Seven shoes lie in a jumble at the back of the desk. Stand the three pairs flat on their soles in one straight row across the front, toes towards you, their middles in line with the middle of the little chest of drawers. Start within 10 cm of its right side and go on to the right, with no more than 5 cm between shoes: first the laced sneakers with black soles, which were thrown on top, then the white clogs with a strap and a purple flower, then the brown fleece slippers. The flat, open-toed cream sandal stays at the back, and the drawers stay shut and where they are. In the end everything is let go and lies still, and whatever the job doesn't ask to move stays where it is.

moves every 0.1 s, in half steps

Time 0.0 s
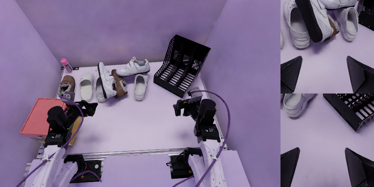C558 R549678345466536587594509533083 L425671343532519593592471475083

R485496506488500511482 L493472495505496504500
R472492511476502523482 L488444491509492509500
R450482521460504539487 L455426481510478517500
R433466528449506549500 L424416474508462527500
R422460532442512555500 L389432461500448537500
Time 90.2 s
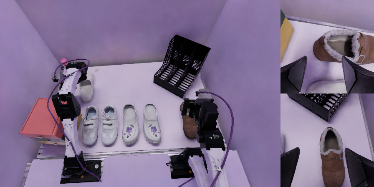C558 R562672340502540591600498499082 L367698377412545485478491597064

L455548489
L445530496510498497500
L445506503515498498500
L442510503515498498500
L444516502511496499500
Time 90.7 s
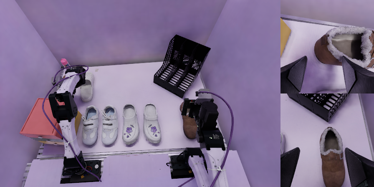C558 R562672340502540591600498499082 L362705376412545486480491597064

L449524499508496498500
L454524496505496497500
L458526494503496498500
L461526492503494496500
L465526490502494495500
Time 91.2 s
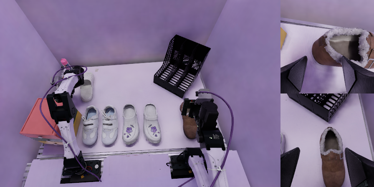C558 R562672340502540591600498499082 L360705377411544488481488598064

L466526489502494495460
L468526488500494496460
L471526482496494493460
L474528462483494491474
L477528458482494492478
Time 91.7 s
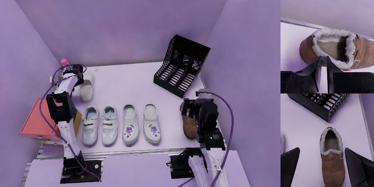C558 R562672340502540591600498499082 L358704382410543493481476595004

L477532451476494490492
L479534445472494491500
L479534445472494491500
L480532447474496490500
L480520447474496490500
L480508447474496490500
L481486449474496490500
L481470446474496490500
L483450452477496492500
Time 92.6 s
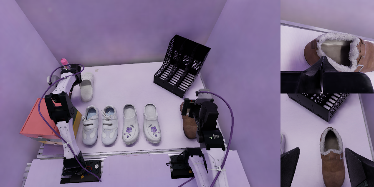C558 R562672340502540591600498499082 L356703378412545488479483596000

L491432468485498494500
L502440487495502498500
L507460496
L507482496
L504484500
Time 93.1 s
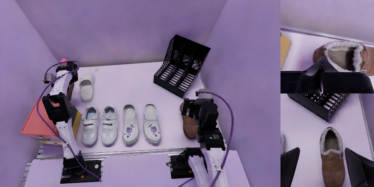C558 R562672340502540591600498499082 L355697375412546485477489597000

L504484503
L505484504
L505484504
L505484504
L502484503
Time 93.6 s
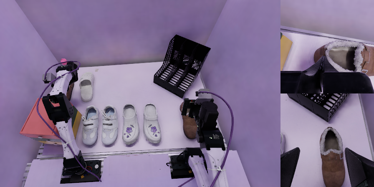C558 R562672340502540591600498499082 L355697375413546485478490597000

L501484502
L500486500
L500488500
L500494500
hold
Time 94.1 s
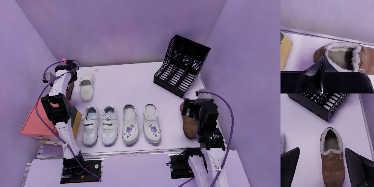C558 R562672340502540591600498499082 L355694374412546486478488597000

L499506503
L499506503
L499506503
L499506503
L499506503
L499506503
L499506503
L499506503
L499504503
L501506502
L501504502
L529502511495514491540
L558500522489528485540
L594504530480546477540
L621496533477560471526
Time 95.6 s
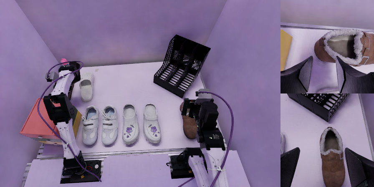C558 R562672340502540591600498499082 L362698377414551492490498599046

L620488527473568467522
L607486520472572465513
L580492508467574466500
L562500500464576465500
L540496494466580464500
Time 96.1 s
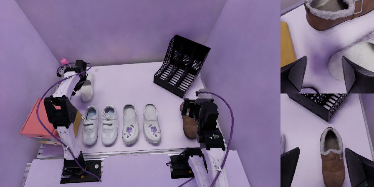C558 R562672340502540591600498499082 L379699378428568512532518593064

L526486493471582464500
L506466494482586467500
L487446498491590468500
L473426506504594475500
L469414515512598480500
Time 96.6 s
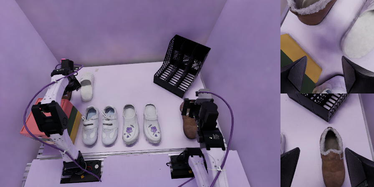C558 R562672340502540591600498499082 L377695374454584529574518565064

L466416521519602489500
L466424526523604496500
L465450528526606502500
L464466534528606505500
L466504546527598508500
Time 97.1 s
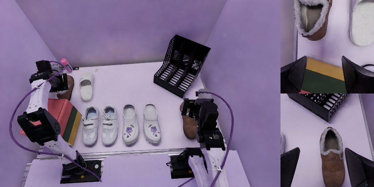C558 R562672340502540591600498499082 L367688374480583553598512518064

L470530560530592509500
L483554569526570506500
L492576573521550504500
L499558560516530500500
L504528544515520498500
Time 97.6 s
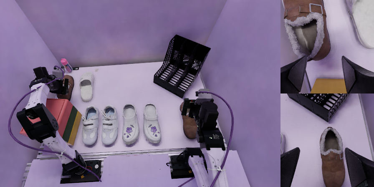C558 R562672340502540591600498499082 L362700381497580560598513488064

L503494535516512500500
L505482529518510499500
L505484525515508498500
L507486521512508498500
L506490515510506497500
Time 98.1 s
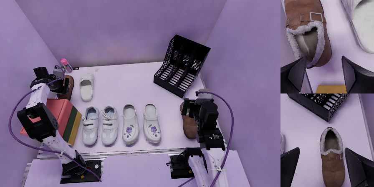C558 R562672340502540591600498499082 L363699384499576565598515485064

L503494510505504497500
L502496503
hold
hold
hold
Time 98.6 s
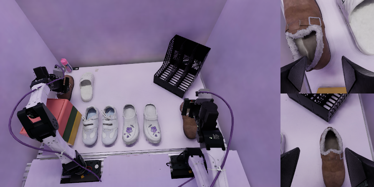C558 R562672340502540591600498499082 L363699385501575566598514483064

L496500497
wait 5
L490522508502498499500
L484542516504500495500
L484560525
L491576528
L499576528
L504564528
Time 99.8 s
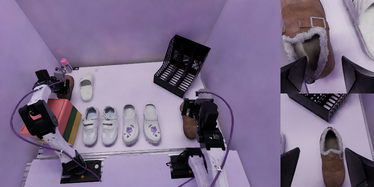C558 R562672340502540591600498499082 L360708388501575566598513484064

L506546527
L508538523
L510530517
L511526512
L512522509
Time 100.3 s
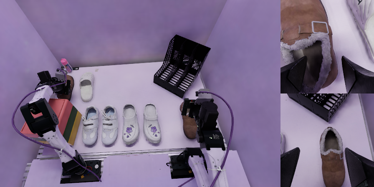C558 R562672340502540591600498499082 L358712390500574568598514485064

L513520507
L514520504498500497460
L514520504498500497460
L514520504498500497460
L509518504499500498474
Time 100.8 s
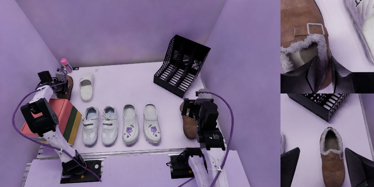C558 R562672340502540591600498499082 L359712391502573568598513484022

L505516502497498499477
L504518500497500499481
L504518500498500501481
L504518500498500501481
L504506500
L504492500
L506474499
L506454499
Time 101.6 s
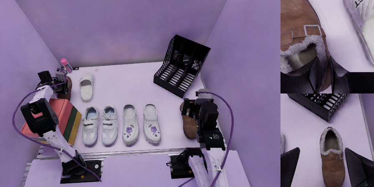C558 R562672340502540591600498499082 L360712391502573568598512485020

L505432497
L503410498
L497414502503500505485
L493420508508500507487
L492436511509500509487
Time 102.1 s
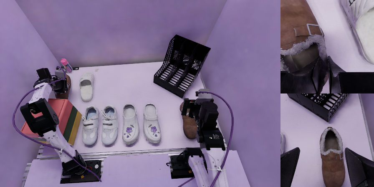C558 R562672340502540591600498499082 L361709389504577564598508484014

L492440511511500508487
L490436515514500508490
L490434519515502510490
L489436517514502508490
L493444516514500508490
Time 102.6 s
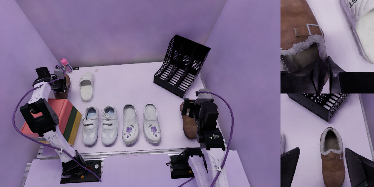C558 R562672340502540591600498499082 L361706390503576565598509485014

L495458507510502506490
L498472501506502503490
L498484501
L500496500
hold
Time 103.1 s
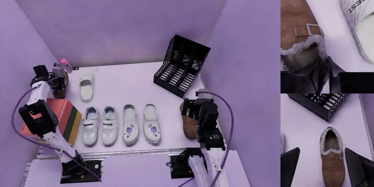C558 R562672340502540591600498499082 L360701391501574567598512485014

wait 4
L515470494
L532438487498502497490
L561404491502510495490
L588376501506518494490
L624376513512534493490
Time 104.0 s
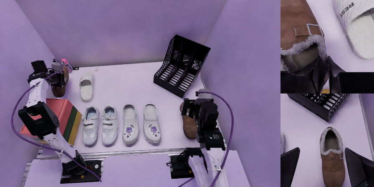C558 R562672340502540591600498499082 L366688391504572569597513480014

L652392518512544489490
L677440509503554485490
L688480501493562483490
L690520488486566483490
L687540478481568483490
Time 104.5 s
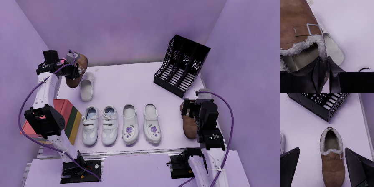C558 R562672340502540591600498499082 L399675395531568567586510449014

L674576472475568484490
L663604469469566485490
L661628472468564488490
L661640472469564490490
L664610466476560490490
